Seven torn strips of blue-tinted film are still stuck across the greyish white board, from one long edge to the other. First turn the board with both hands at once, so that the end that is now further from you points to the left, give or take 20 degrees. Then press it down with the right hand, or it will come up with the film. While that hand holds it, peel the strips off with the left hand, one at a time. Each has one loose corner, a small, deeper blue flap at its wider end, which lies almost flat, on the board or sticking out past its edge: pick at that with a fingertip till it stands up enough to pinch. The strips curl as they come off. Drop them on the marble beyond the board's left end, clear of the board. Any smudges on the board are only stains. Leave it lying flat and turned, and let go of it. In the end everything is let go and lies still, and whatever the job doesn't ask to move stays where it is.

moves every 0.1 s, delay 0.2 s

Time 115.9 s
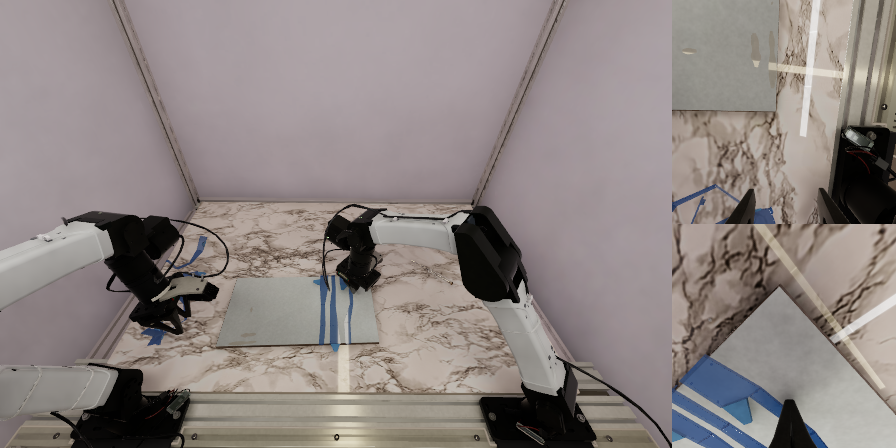C540 R511660367497600505576505435000 L417637327527596488512485402043

R512555489494500492500 L536500513509494502500
R512555489494500492500 L534500516510492502500
R512555489494499492500 L537501518510492502500
R512555489494499492500 L547501516511495503500
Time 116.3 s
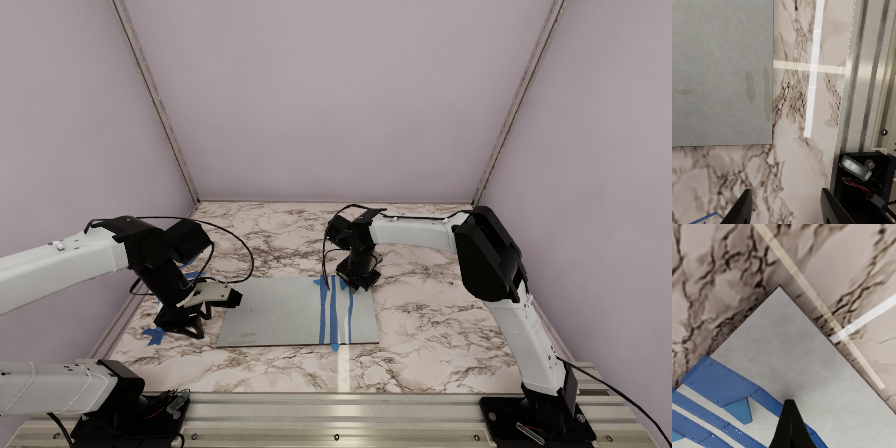C540 R511660367497600505576505435000 L428638326523597491510489401046

R512555489494499492500 L540498518510495501500
R512555489494500492500 L543494522512493500505
R512555489494500492500 L548491523513493498505
R512555489494499492500 L557491521514495499500
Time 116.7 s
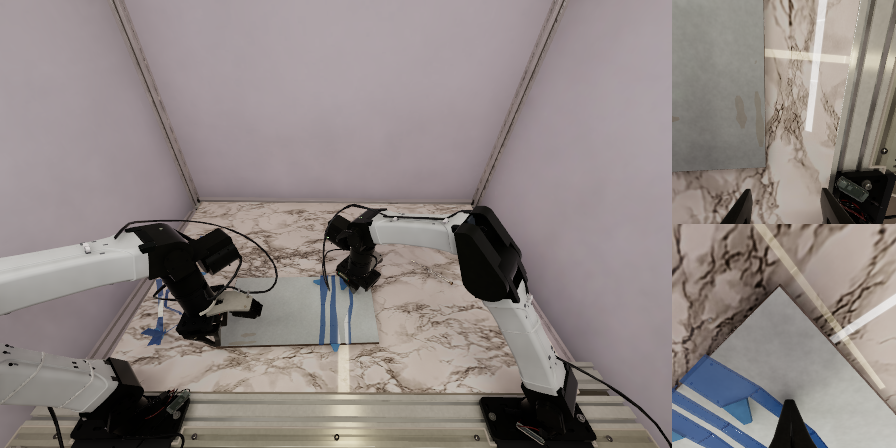C540 R511660367497600505576505435000 L436641324515598492508490401046

R512555489494499492500 L548492518512496497500
R512555489494499492500 L548492519512495497500
R512555489494500492500 L550492518512495497500
R512555489494500492500 L559491517513497498500
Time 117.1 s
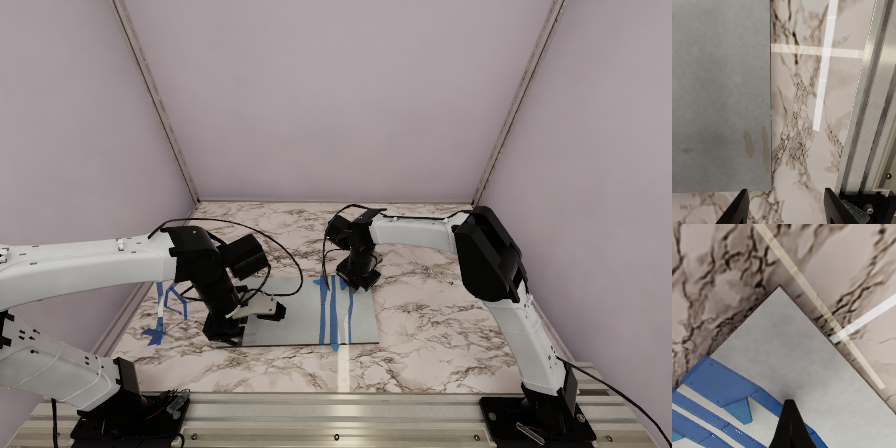C540 R511660367497600505576505435000 L447641325509600498508497400050

R512555489494499492500 L551492515511497496500
R512555489494499492500 L549492515511496496500
R512555489494499492500 L551491515511496496500
R512555489494500492500 L560491514512498498500
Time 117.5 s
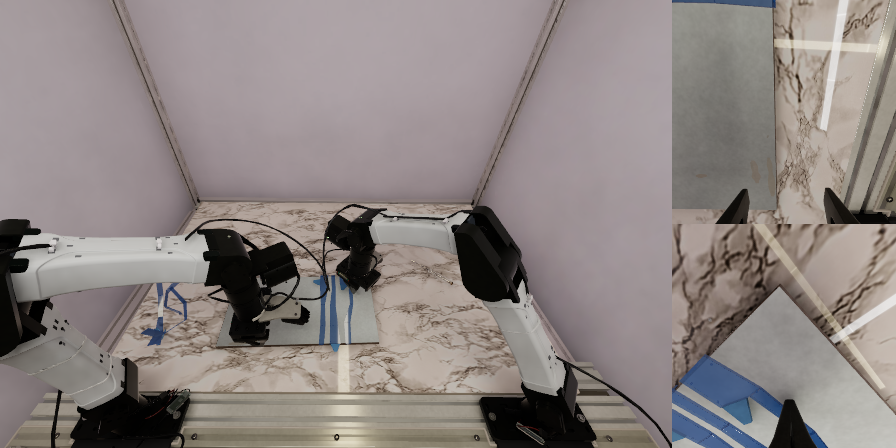C540 R511660367497600505576505435000 L458642325504600502506502400050

R512555489494500492500 L549493510510499497500
R512555489494500492500 L546494509509498498506
R512555489494499492500 L545493509509497498506
R512555489494499492500 L557492509510498499500
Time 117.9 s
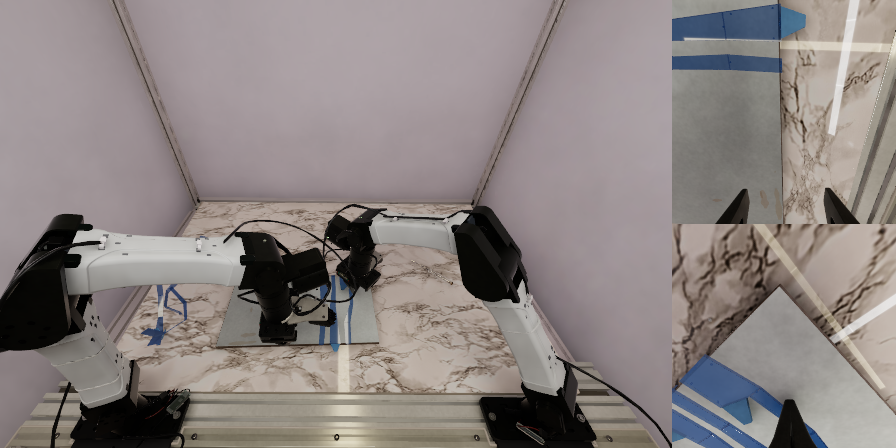C540 R511660367497600505576505435000 L471643327502600508504508400051

R512555489494499492500 L546493507509499498500
R512555489494499492500 L543497505508499499500
R512555489494500492500 L540499506508498499500
R512555489494500492500 L542499507508498499500
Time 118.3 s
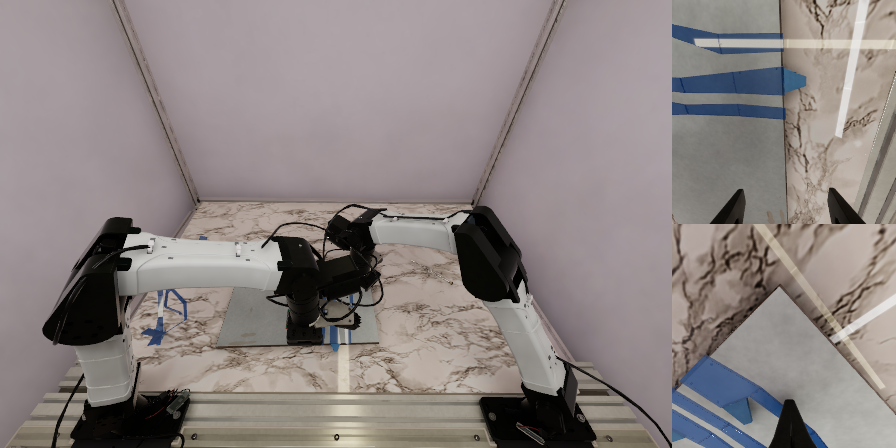C540 R511660367497600505576505435000 L483643327499599513502513401055

R512555489494500492500 L538507505508498498500
R512555489494499492500 L529510504506498498500
R512555489494499492500 L525509506506498497500
R512555489494499492500 L523503507506497495500
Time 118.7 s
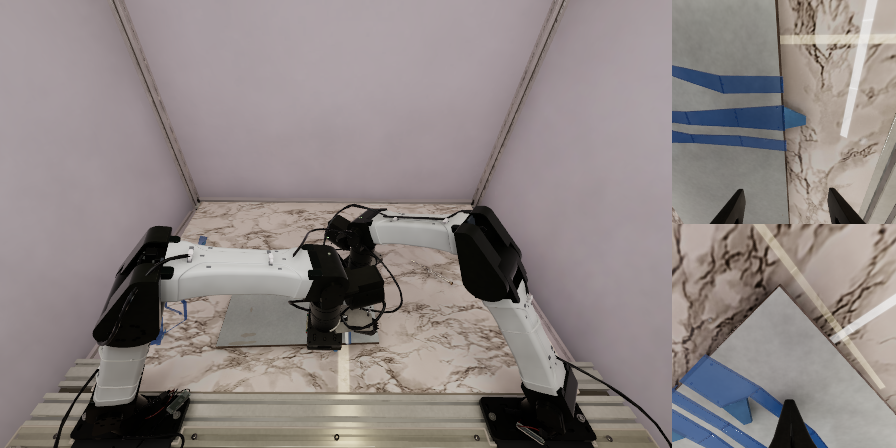C540 R511660367497600505576505435000 L492647327495599516500516401055

R512555489494499492500 L521502507506498494500
R512555489494500492500 L521501506505498493500
R512555489494500492500 L522503506505498492500
R512555489494500492500 L522506506505498492500
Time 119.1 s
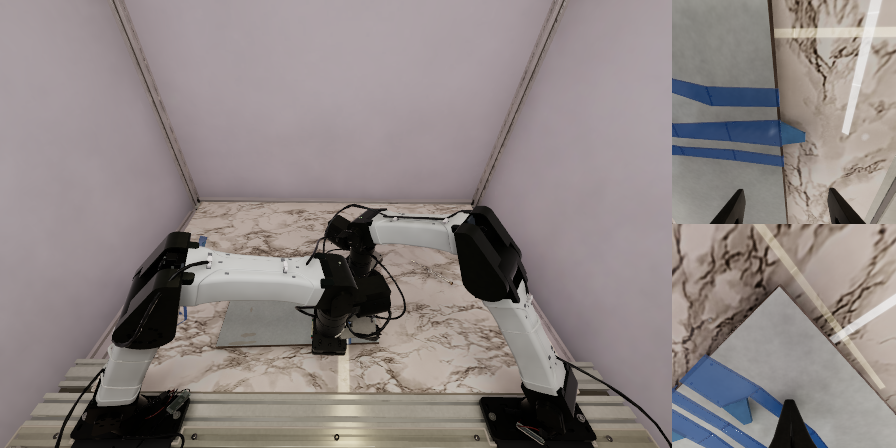C540 R511660367497600505576505435000 L493650327492598517500517401055

R512555489494499492500 L522507506505498492500
R512555489494499492500 L520507506504498493500
R512555489494499492500 L518509505504498494500
R512555489494499492500 L516508505504498495500
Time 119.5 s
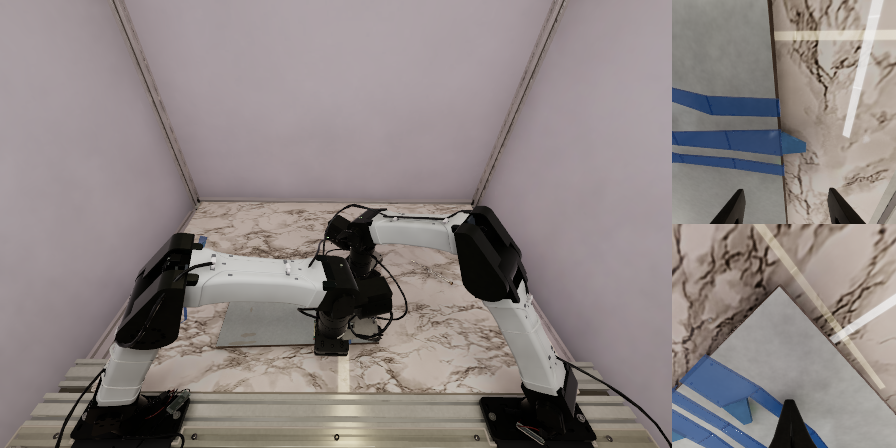C540 R511660367497600505576505435000 L495652328493598518500518402055

R512555489494500492500 L515506505504498494500
R512555489494500492500 L514503504504498494500
R512555489494500492500 L514502504504498494500
R512555489494499492500 L514500504504498494500
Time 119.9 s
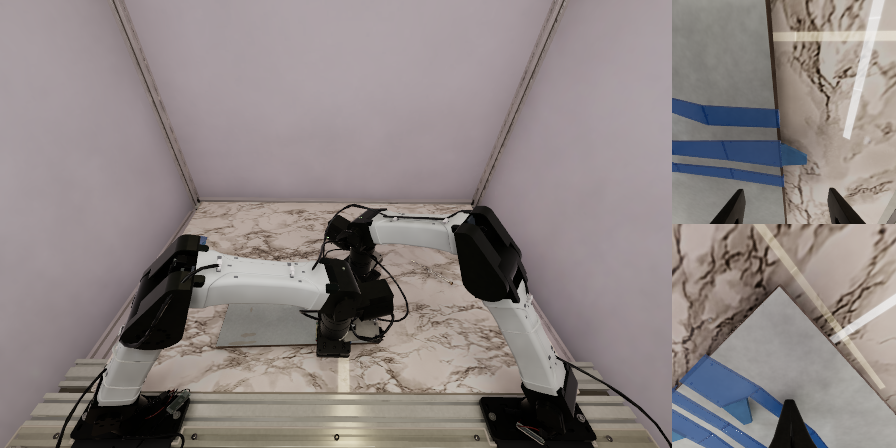C540 R511660367497600505576505435000 L495654328493598518500518402055

R512555489494499492500 L514500504504498494500
R512555489494499492500 L512500504504498495500
R512555489494499492500 L509500503503499497500
R512555489494500492500 L505500502
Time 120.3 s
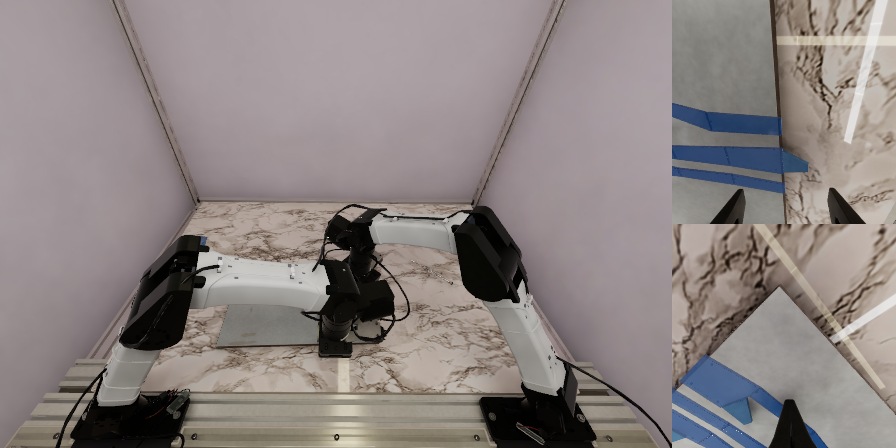C540 R511660367497600505576505435000 L497654328496598519502519402055

R512555489494500492500 L502500501
R512555489494500492500
R512555489494499492500
R512555489494499492500 L501498500
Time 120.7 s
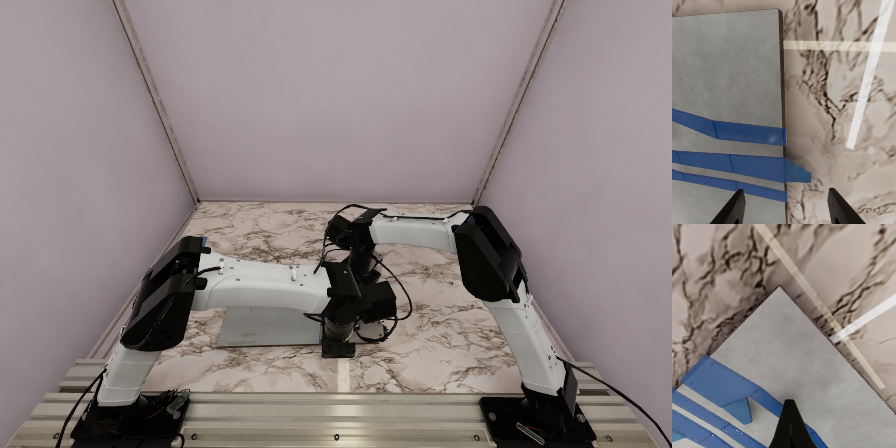C540 R511660367497600505576505435000 L499655329497598521503522402055

R512555489494499492500
R512555489494499492500
R512555489494500492500
R512555489494500492500
R512555489494500492500
R512555489494499492500
R512555489494499492500
R512555489494499492500
R512555489494499492500
R512555489494500492500
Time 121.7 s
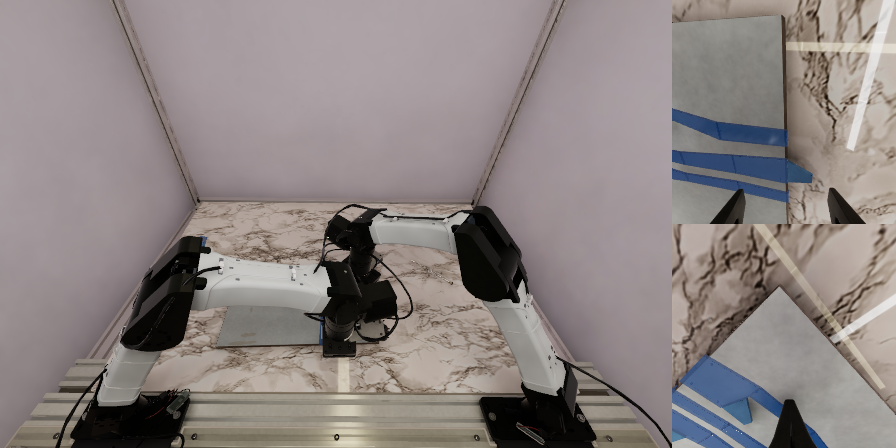C540 R511660367497600505576505435000 L499654329498598522503522402055

R512555489494500492500 L498504500
R512555489494500492500 L497506501
R512555489494499492500 L496507501
R512555489494499492500 L495510501
R512555489494499492500 L494513500
R512555489494499492500 L493515500
R512555489494500492500 L493516500
R512555489494500492500 L494513500
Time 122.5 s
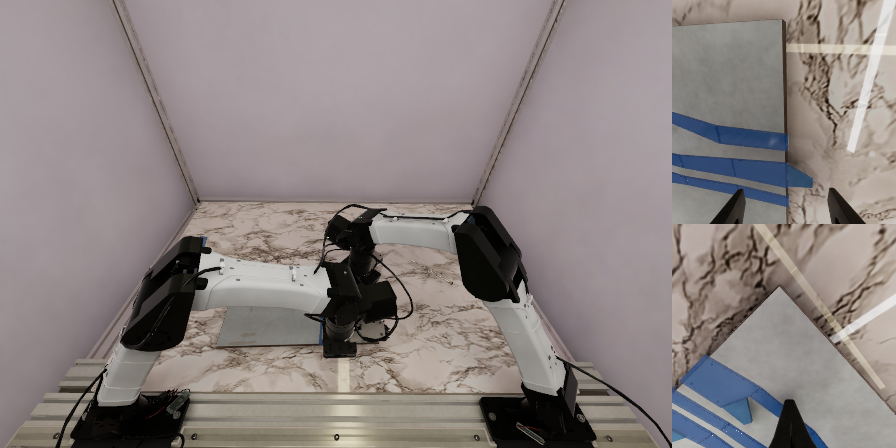C540 R511660367497600505576505435000 L500655329499598522503522403055

R512555489494500492500 L494511500
R512555489494499492500 L494510500
R512555489494499492500 L493509500
R512555489494499492500 L493509500
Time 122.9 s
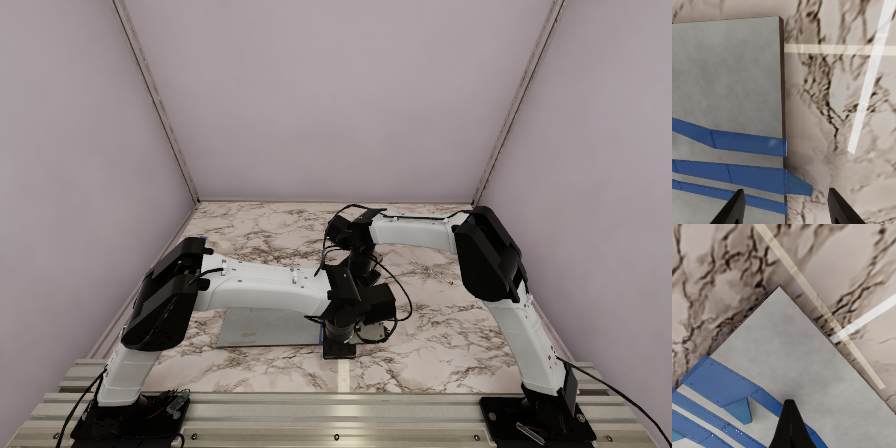C540 R511660367497600505576505435000 L500657329499598522503522403055

R512555489494499492500 L494507500
R512555489494500492500 L497503501
R512555489494500492500 L499502500
R512555489494500492500
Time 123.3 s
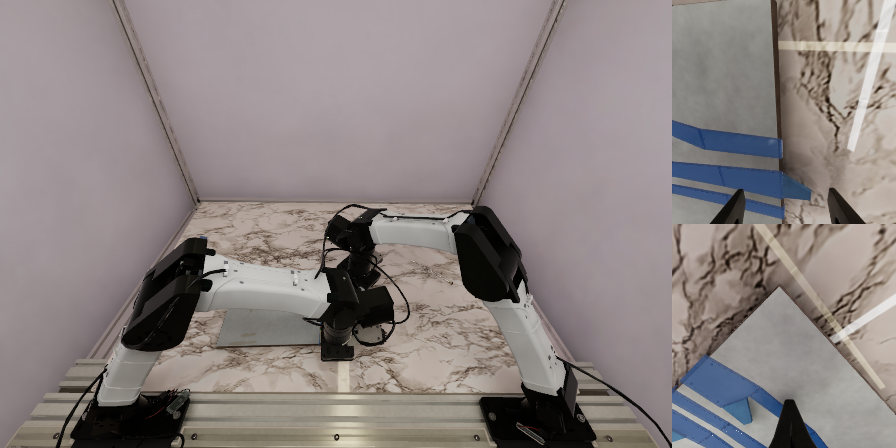C540 R511660367497600505576505435000 L498658329498598522503522402055

R512555489494499492500
R512555489494499492500
R512555489494499492500
R512555489494499492500 L500500500499500500486
R512555489494500492500 L500501500499500500486
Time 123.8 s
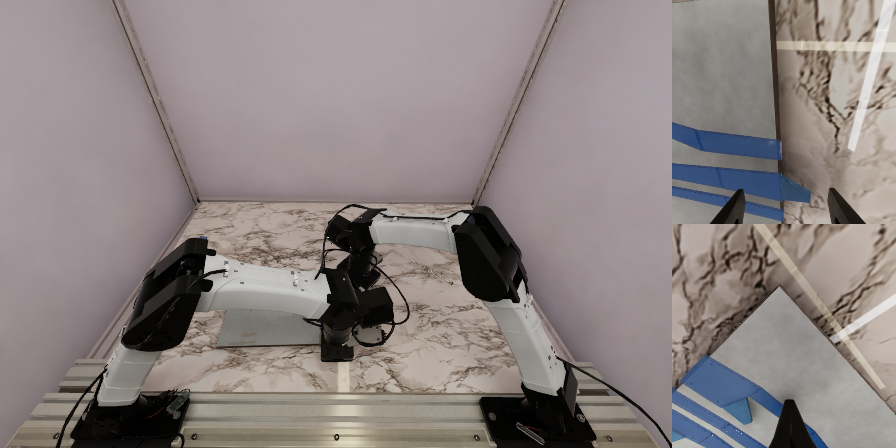C540 R511660367497600505576505435000 L498659329498598522503522402055

R512555489494500492500 L500502500499500500473
R512555489494500492500 L501503500500500500482
R512555489494499492500 L500503500500500500489
R512555489494499492500 L500502503
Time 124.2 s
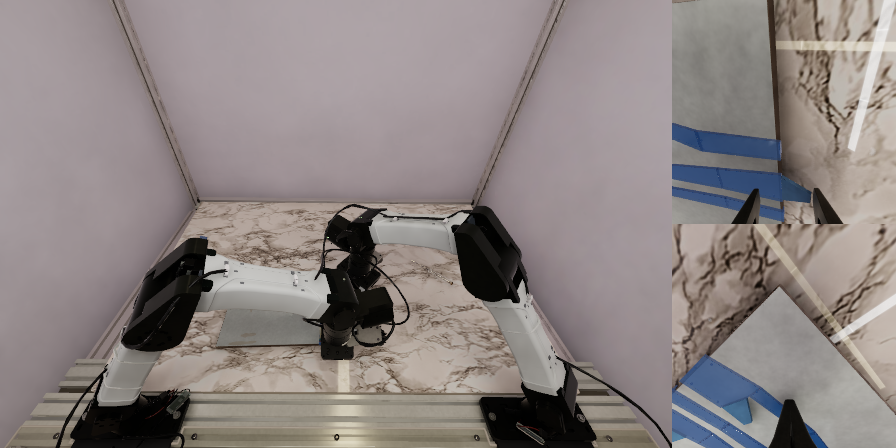C540 R511660367497600505576505435000 L498659328498598521502521402031

R512555489494499492500 L501493503501499498500
R512555489494499492500 L503485504502499497500
R512555489494500492500 L503485503502499497493
R512555489494500492500 L503485503502499497493
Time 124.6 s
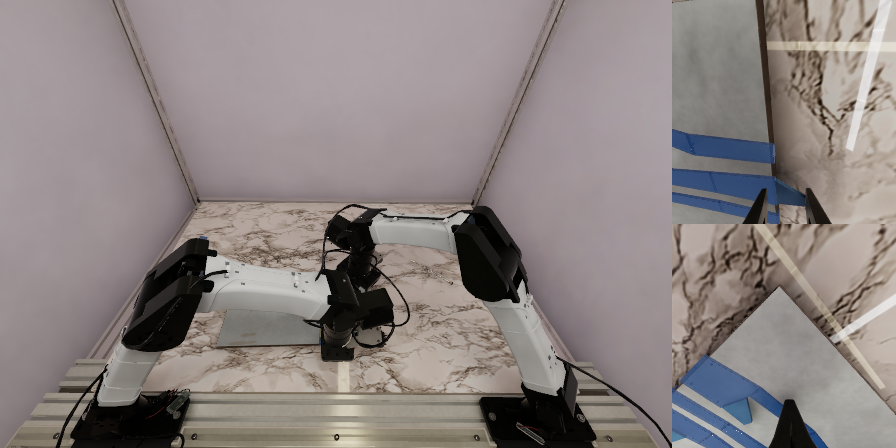C540 R511660367497600505576505435000 L498660328498598520502520402025

R512555489494500492500 L503485504502499497495
R512555489494499492500 L503485506503499497500
R512555489494499492500 L503485506503499497500
R512555489494499492500 L503486506503499497500
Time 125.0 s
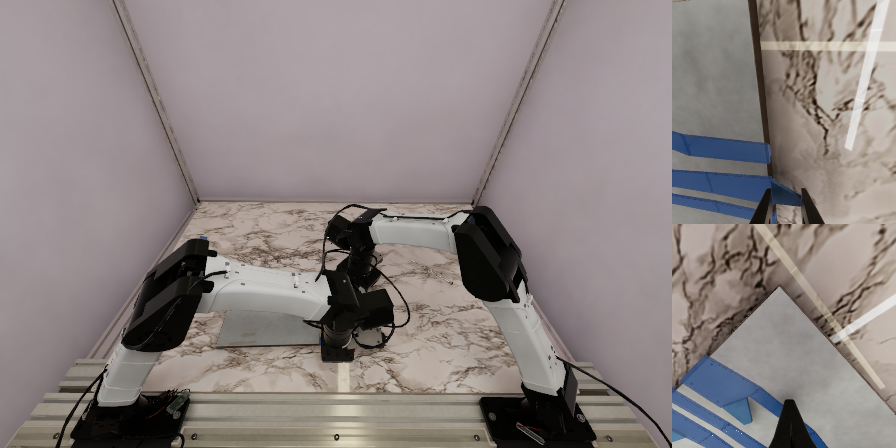C540 R511660367497600505576505435000 L498660327498598520502520402019

R512555489494499492500 L502488507503499497500
R512555489494500492500 L501490507503499497500
R512555489494500492500 L501493507502499498500
R512555489494500492500 L499497505
R512555489494499492500 L499500503
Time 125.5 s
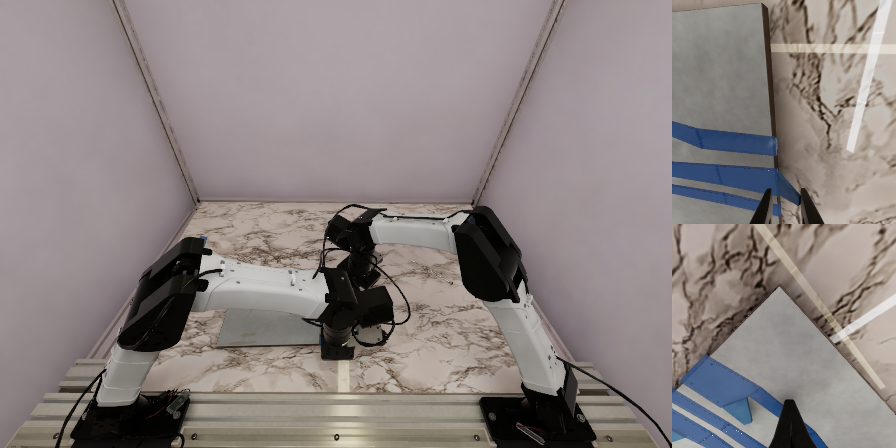C540 R511660367497600505576505435000 L498657328499598521502521402019

R512555489494499492500
R512555489494499492500
R512555489494499492500
R512555489494500492500
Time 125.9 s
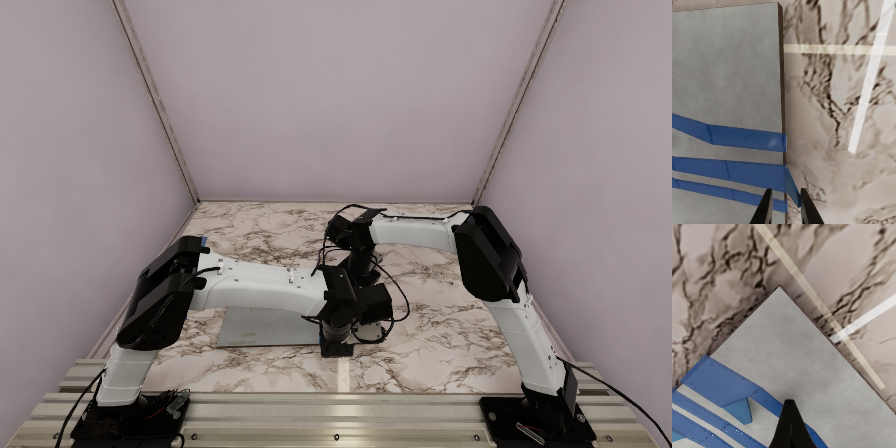C540 R511660367497600505576505435000 L498657329499598522503522403019

R512555489494500492500
R512555489494500492500
R512555489494499492500
R512555489494499492500
R512555489494499492500
R512555489494499492500 L501501498500500500482
R512555489494500492500 L500501498500500500482
R512555489494500492500 L500501498500500500492
R512555489494500492500
R512555489494499492500
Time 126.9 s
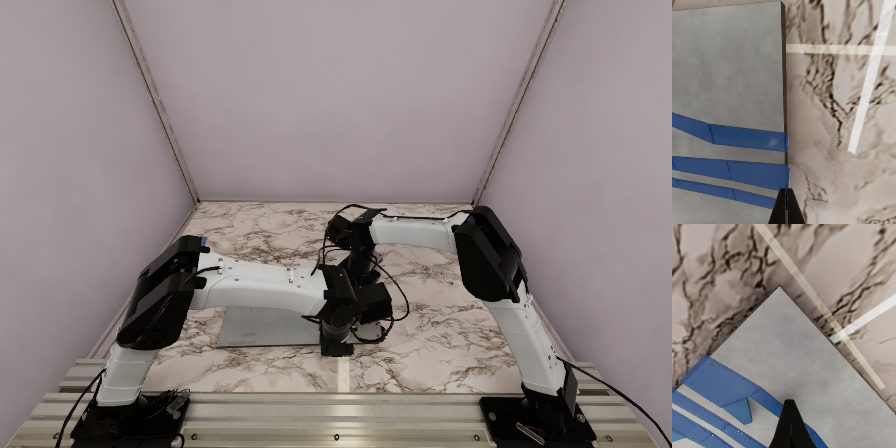C540 R511660367497600505576505435000 L498657330499598522503522403002

R512555489494499492500
R512555489494499492500 L500493499500500498499
R512555489494499492500 L500485500500500497499
R512555489494500492500 L500478500501500495499
R512555489494500492500 L500471500501500494499
R512555489494500492500 L499465500502500493499
R512555489494499492500 L498467499501500494500
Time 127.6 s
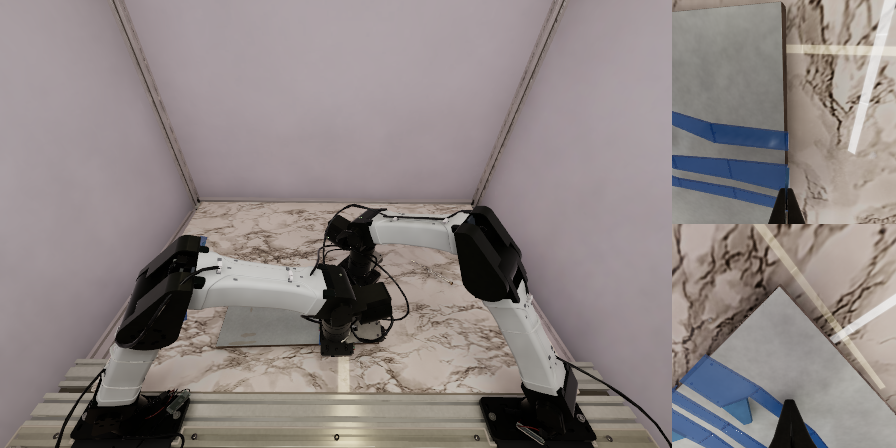C540 R511660367497600505576505435000 L498655330501597523504523403002

R512555489494499492500 L492472499501500495500
R512555489494499492500 L488474499501500495500
R512555489494499492500 L474471505501500495500
R512555489494500492500 L464469511501500495500
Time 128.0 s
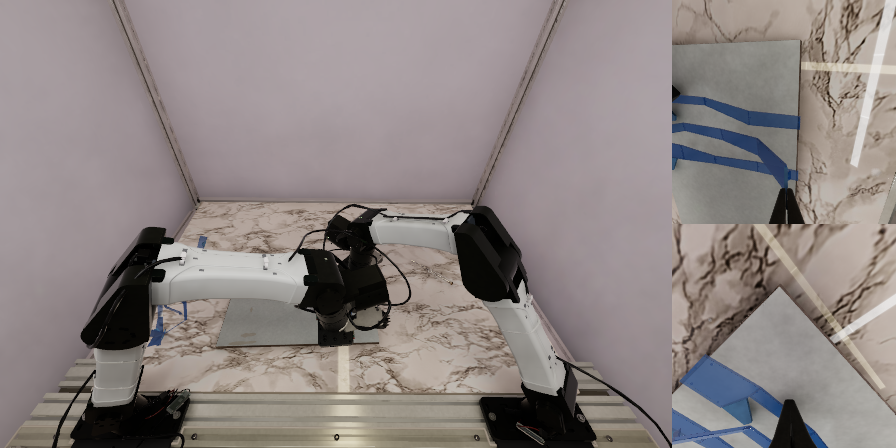C540 R511660367497600505576505435000 L499644330510596525506525403001

R512555489494500492500 L458478520501500500500
R512555489494500492500 L459488523500501505500
R512555489494499492500 L460500523498502511500
R512555489494499492500 L466511514497502513500
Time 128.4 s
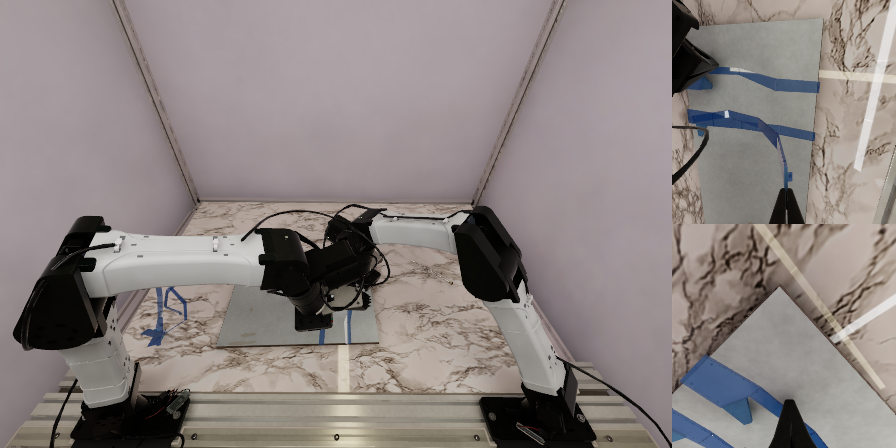C540 R511660367497600505576505435000 L489632334516594529509528404001

R512555489494499492500 L458513514496501516500
R512555489494499492500 L448511516496500519500
R512555489494500492500 L437510522496498522500
R512555489494500492500 L441512517496497522500
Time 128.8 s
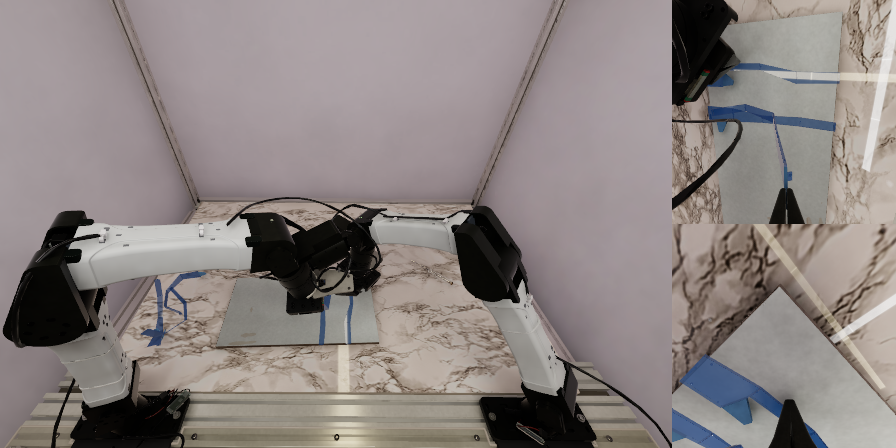C540 R511660367497600505576505435000 L486630339518594528505528404001

R512555489494500492500 L439513515496498524500
R512555489494499492500 L438513514496499525500
R512555489494499492500 L431511519496498526500
R512555489494499492500 L438510515496497524500
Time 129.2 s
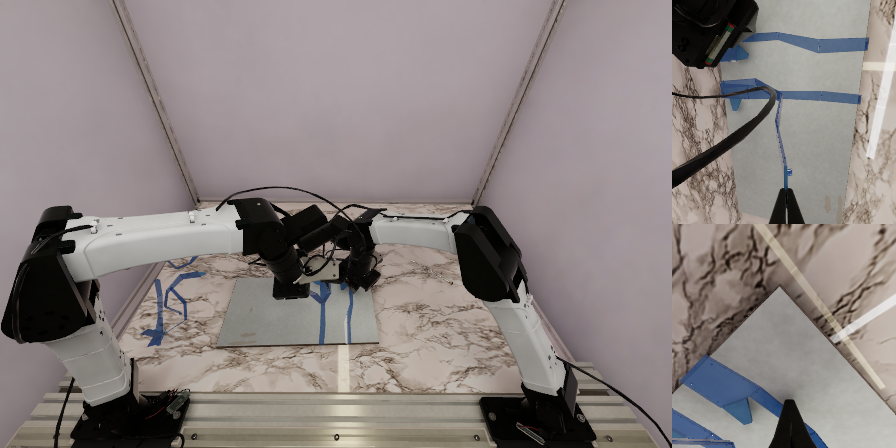C540 R511660367497600505576505435000 L478628346513595528504528404001

R512555489494499492500 L436509514496498525500
R512555489494500492500 L437507513496500526500
R512555489494500492500 L430505517496500528500
R512555489494500492500 L436505513497499526500
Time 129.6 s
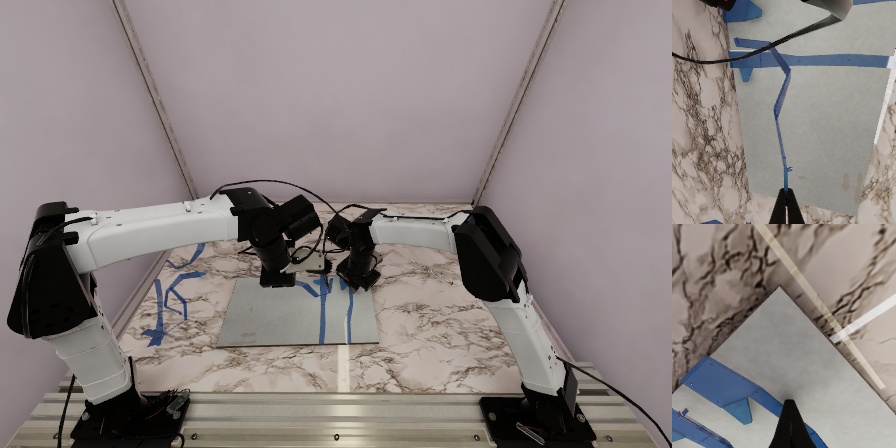C540 R511660367497600505576505435000 L468629353505596527503527404002

R512555489494499492500 L441503513497500524500
R512555489494499492500 L444501513496500523500
R512555489494499492500 L437500518496500524500
R512555489494499492500 L445500514496499522500
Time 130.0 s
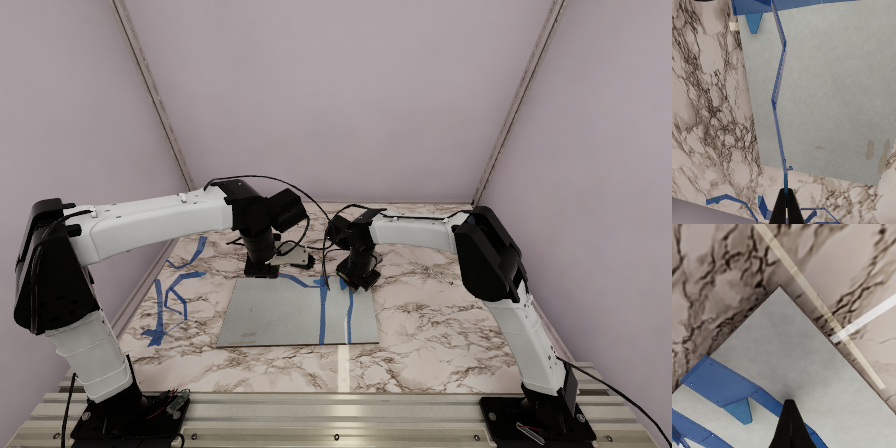C540 R511660367497600505576505435000 L457629358494596527501527404001

R512555489494500492500 L451501514496500520500
R512555489494500492500 L460501516496502517500
R512555489494500492500 L459501521495503516500
R512555489494499492500 L467502519496502513500
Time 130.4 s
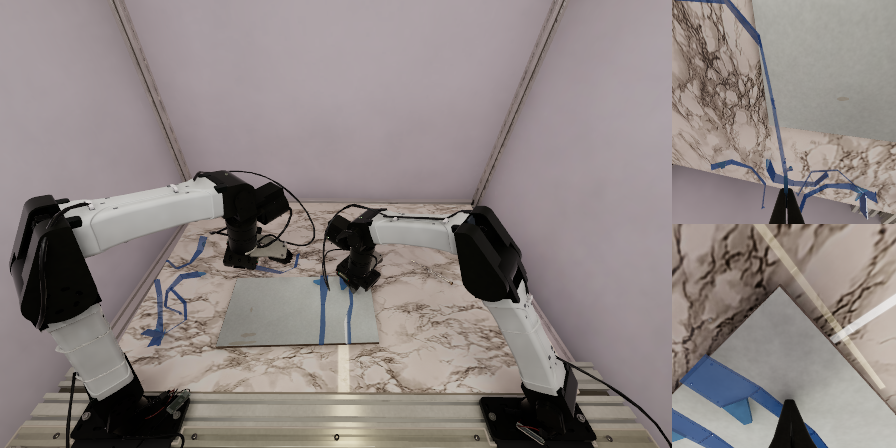C540 R511660367497600505576505435000 L440628363477594525500525403001

R512555489494499492500 L467503520496502514500
R512555489494499492500 L467504520496503514500
R512555489494499492500 L462504524495503515500
R512555489494500492500 L468504519496502513500
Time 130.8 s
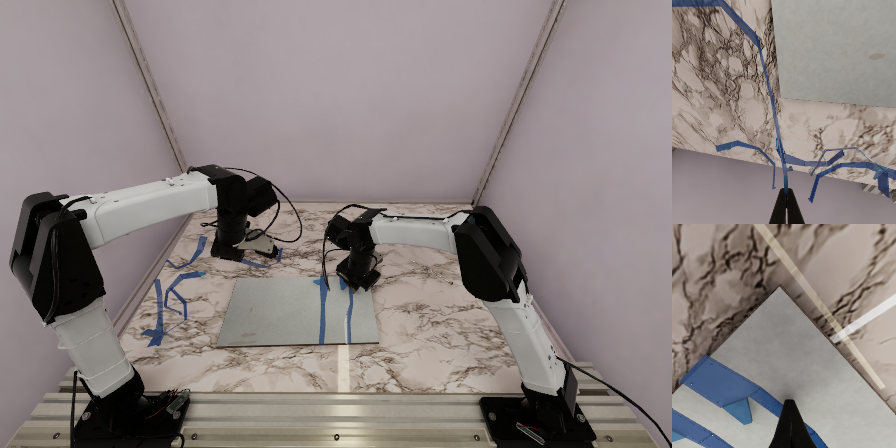C540 R511660367497600505576505435000 L430627369468592524497524403001

R512555489494500492500 L467504521496502513500
R512555489494500492500 L467504521496503514500
R512555489494499492500 L462505526496503515500
R512555489494499492500 L469505522496502512500
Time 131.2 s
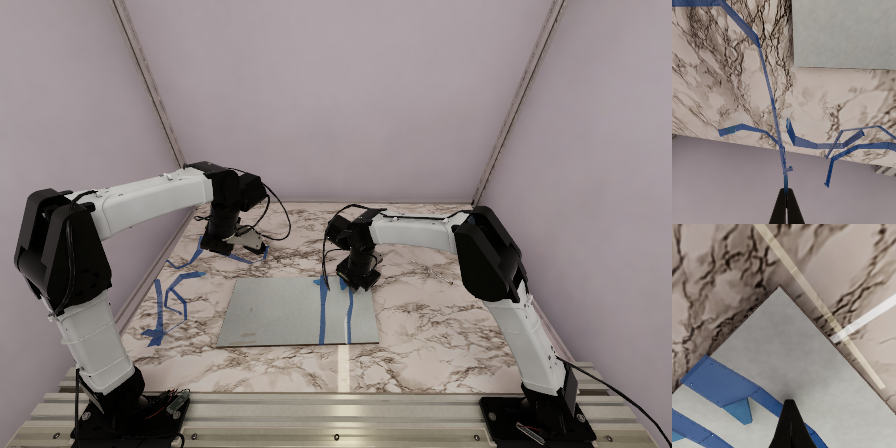C540 R511660367497600505576505435000 L420627374460589522496523403001

R512555489494499492500 L468507523497502512500
R512555489494499492500 L468509525498502512500
R512555489494500492500 L467511526498502512500
R512555489494500492500 L468522523498502511500
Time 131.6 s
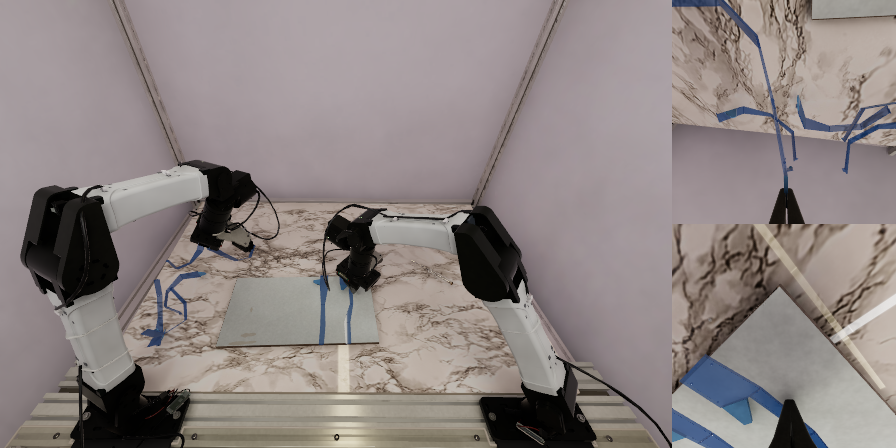C540 R511660367497600505576505435000 L410628379451585520493519402001

R512555489494500492500 L473530518498502509500
R512555489494499492500 L479534512497503508500
R512555489494499492500 L484537507496502506500
R512555489494499492500 L488534505496502505500
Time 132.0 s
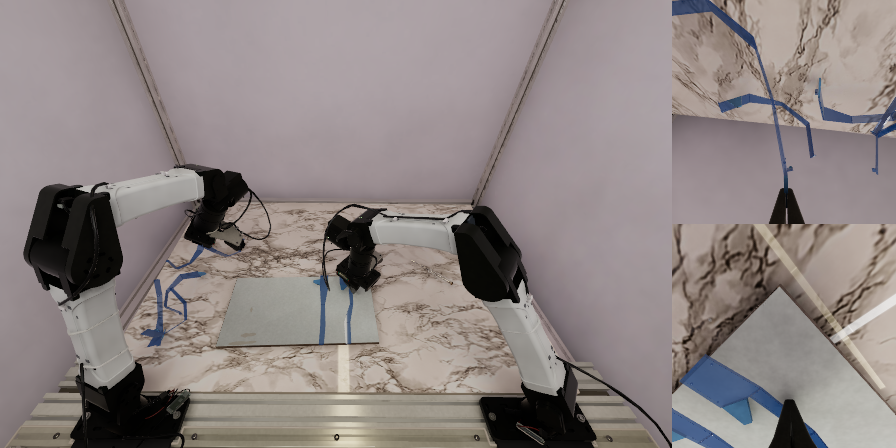C540 R511660367497600505576505435000 L401631385446581521492520402001

R512555489494499492500 L490531504497501504500
R512555489494500492500 L492527503497501504500
R512555489494500492500 L492525502497500504500
R512555489494500492500 L492523501496500504500
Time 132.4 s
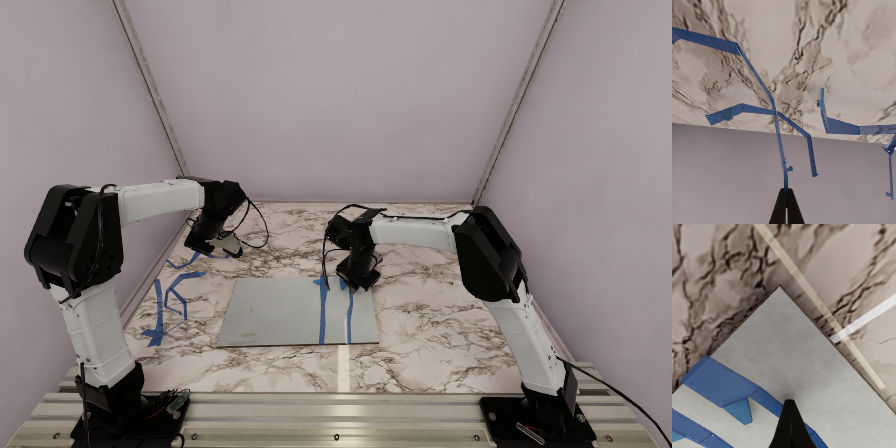C540 R511660367497600505576505435000 L399638385445581521490519402001

R512555489494499492500 L492524499496500504500
R512555489494499492500 L491524498495500504500
R512555489494499492500 L491524498495500504500
R512555489494499492500 L492520498495500504500
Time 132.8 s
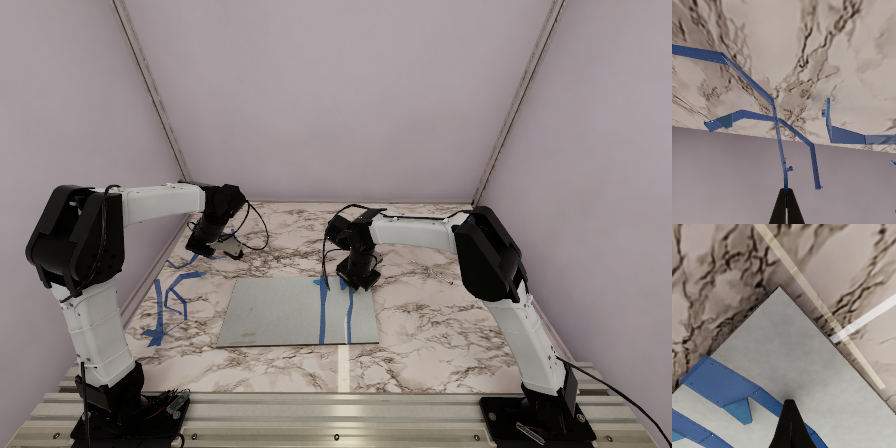C540 R511660367497600505576505435000 L398641386445580522490520403001

R512555489494499492500 L493518498495500504500
R512555489494500492500 L494516497495500504500
R512555489494500492500 L494515497495500504500
R512555489494500492500 L493515496495500504500
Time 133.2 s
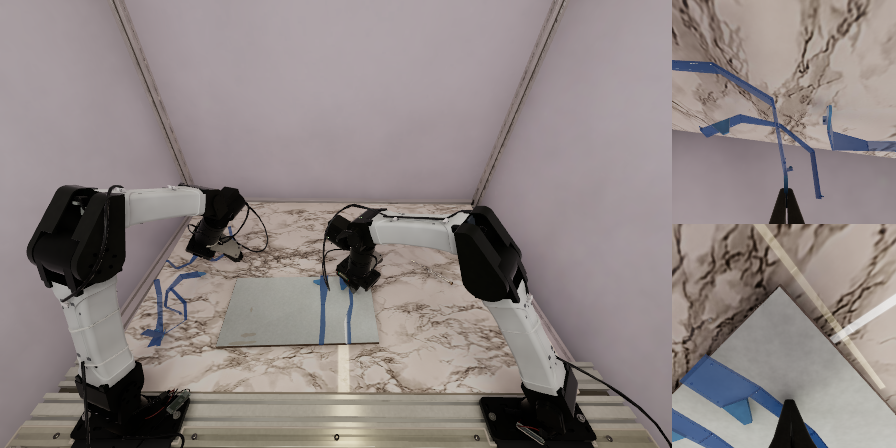C540 R511660367497600505576505435000 L397643387445580522490520403001

R512555489494499492500 L493515495495500504500
R512555489494499492500 L494513496495500504500
R512555489494499492500 L496507498497500502500
R512555489494499492500 L498501500
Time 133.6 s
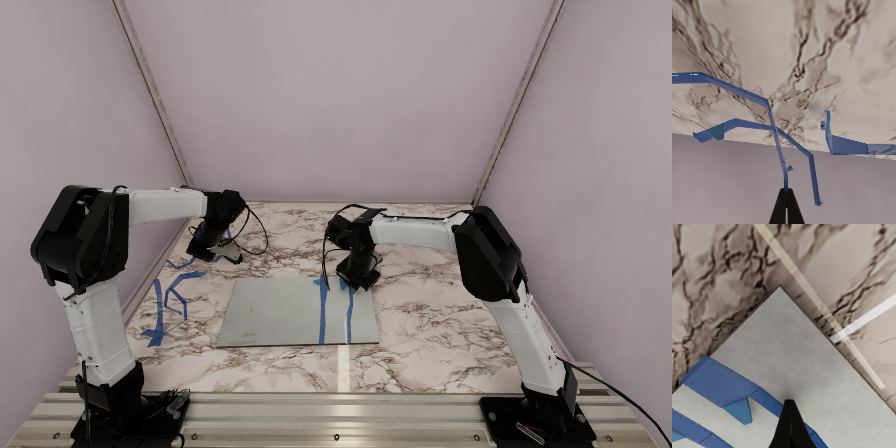C540 R511660367497600505576505435000 L397646386443580521489518402001

R512555489494500492500
R512555489494500492500 L500498500
R512555489494500492500 L501498500
R512555489494499492500 L501498500
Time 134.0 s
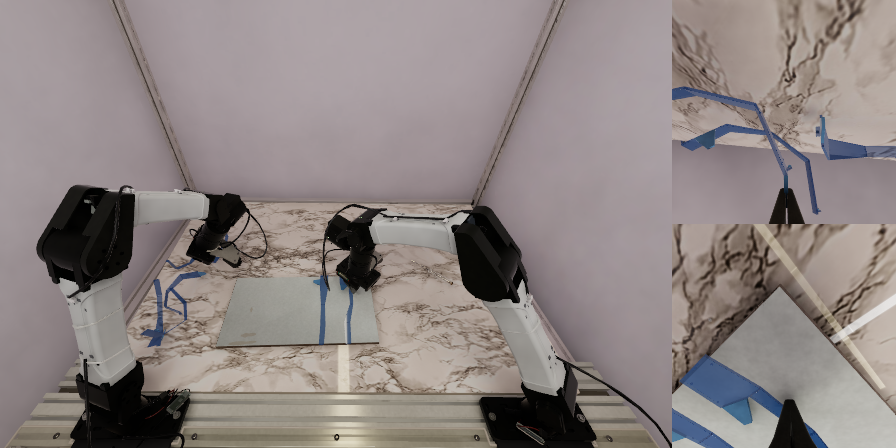C540 R511660367497600505576505435000 L396647386442579519489515402001

R512555489494499492500 L501498500
R512555489494499492500 L501498500
R512555489494499492500 L501498500
R512555489494500492500 L501498500
R512555489494500492500 L501498500
R512555489494500492500 L501498500
R512555489494499492500 L501498500
R512555489494499492500 L501498500
R512555489494499492500
R512555489494499492500
R512555489494500492500
R512555489494500492500
R512555489494500492500
R512555489494499492500
R512555489494499492500
R512555489494499492500
R512555489494499492500
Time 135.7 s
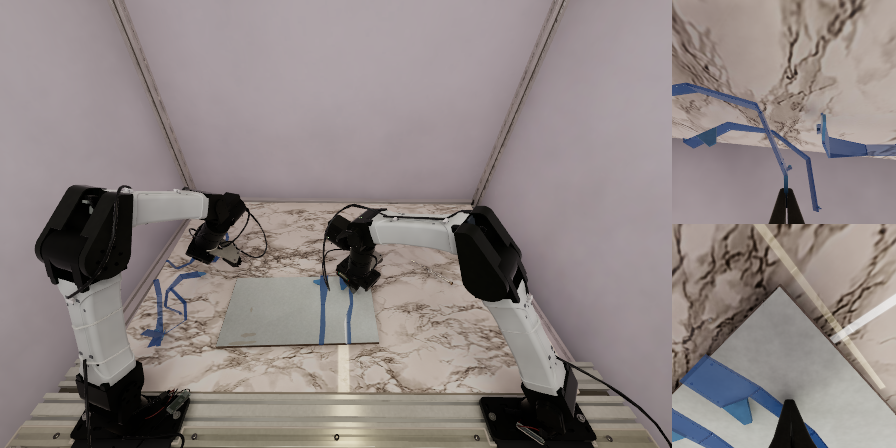C540 R511660367497600505576505435000 L396647386442579519489516402001

R512555489494500492500 L500501500500500500525
R512555489494500492500 L500501500500500500525
R512555489494500492500 L500501500500500500520
R512555489494499492500
R512555489494499492500
R512555489494499492500
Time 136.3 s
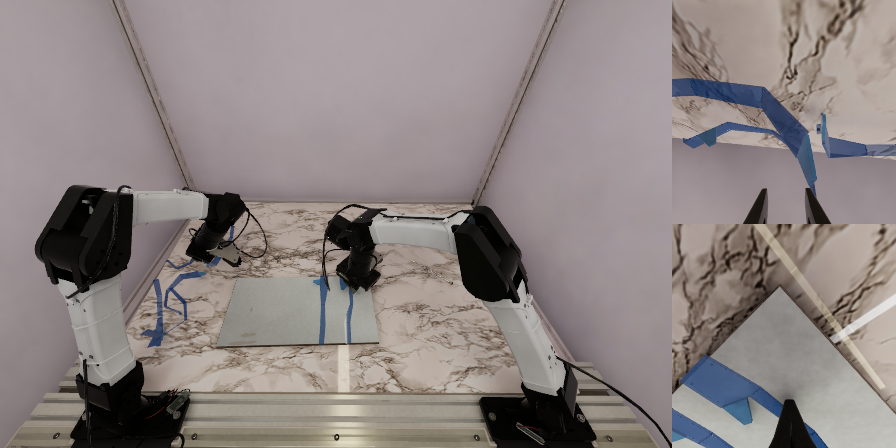C540 R511660367497600505576505435000 L396647386442579519489516402025

R508536492495500495500 L509483499500494497516
R504516495497500497500 L518467499501487494516
R502502497498500498500 L528468499502482491511
R500488499499499500500 L536482495501480490500
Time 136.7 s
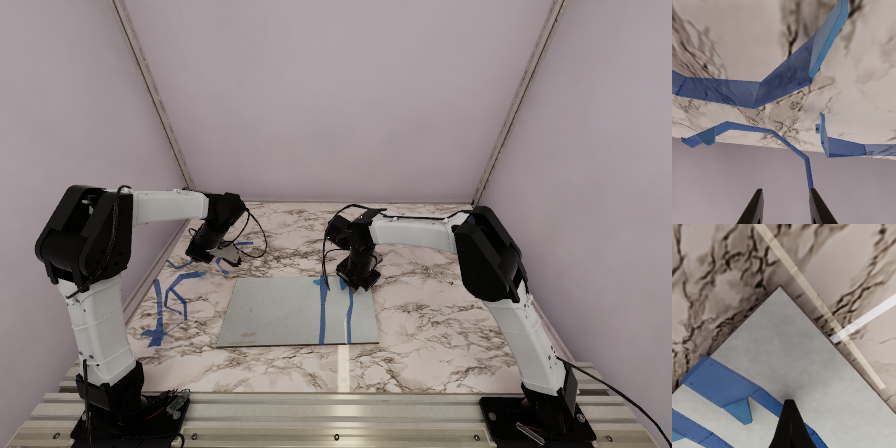C540 R511660367497600505576505435000 L396645386442579519492517402035

R499482499 L532505484495482491500
R500474497502500503500 L534516480492479491500
R503469492503500505500 L537513483495476489500
R508474482507500510500 L543508487498473487500
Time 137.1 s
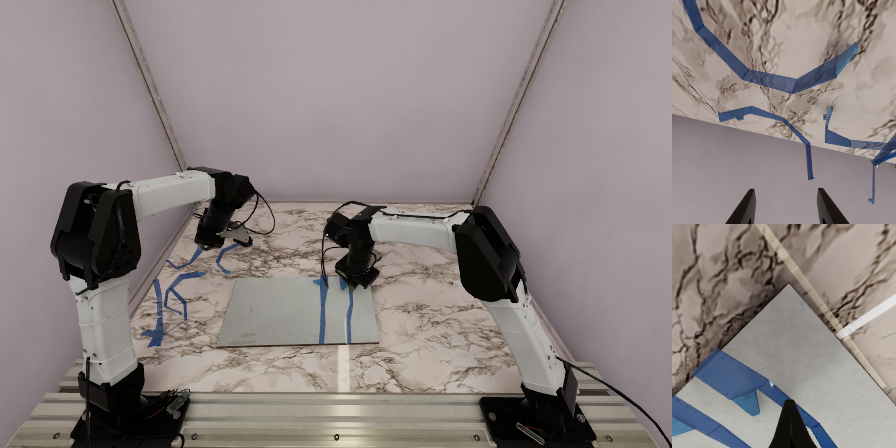C540 R510658368496600506576506435000 L405636388447583516508524403041

R509475475512499517500 L547508485499472486500
R506479472517500523500 L547509483498472486505
R497482477520500527500 L547510483497471487505
R489485480522499530500 L548510484497471487505
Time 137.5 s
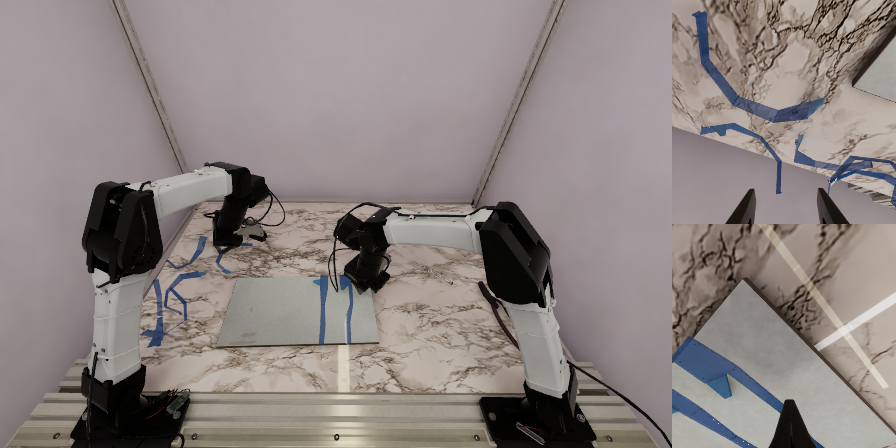C540 R517655361493599508575511435000 L417637386455589507532524408042

R486487482522499531500 L548509484497471487500
R486490486520500528500 L548509483497471486500
R484491491519500526500 L548508484497470486500
R482496499515500521500 L549508485497470486500
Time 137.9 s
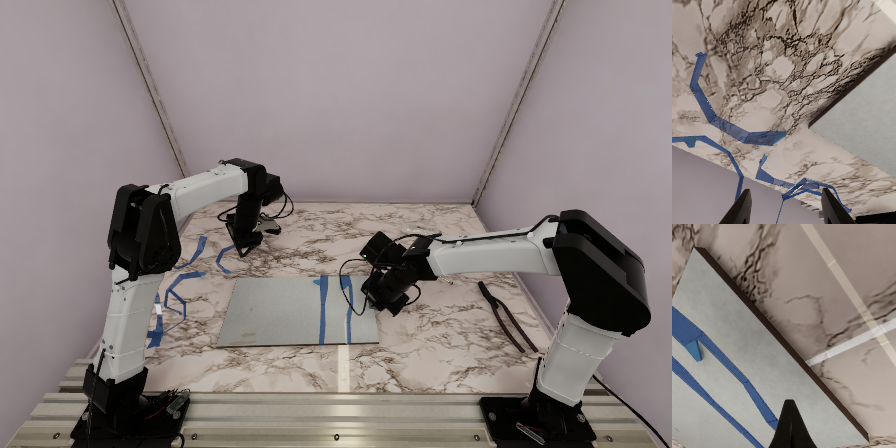C540 R521655352475595520572532438000 L429638385465594501553521418047

R484503504512501515500 L550509486497470486500
R486500507509501511500 L550510486497471486505
R488498506507501508500 L551509486497471486505
R493500503505500505500 L552509489497471486505
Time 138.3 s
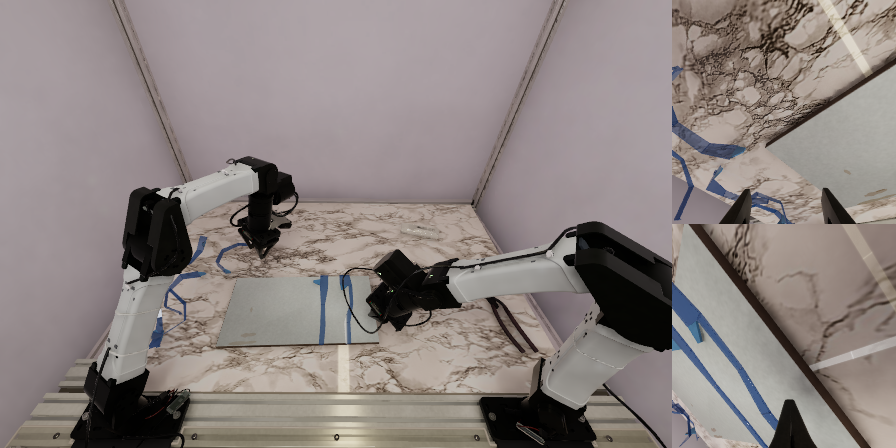C540 R520657349459586531564551443000 L443638382479598496576514437048

R496501500503500503500 L554509492499471485500
R498502498503500501500 L556510494500471485500
R499502498 L556510495500471484500
R500503498 L556509495500471484500
